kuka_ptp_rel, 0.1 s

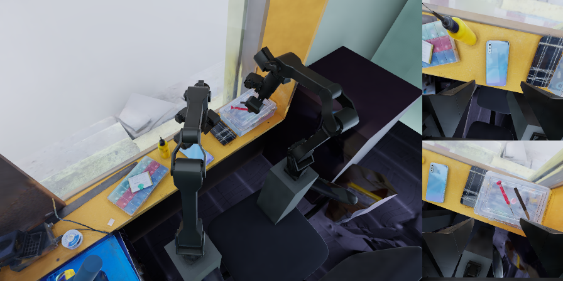R joints -6 76 67 -65 -8 -25, 273 -257 163, 29 11 -95, 34 -94 -1, 84. L joints -40 111 97 -74 -5 -50, 295 16 122, 9 4 -99, 17 -98 -2, 86. Camera -184 313 903, 46 -35 -82, -60 -80 0

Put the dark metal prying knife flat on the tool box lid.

END
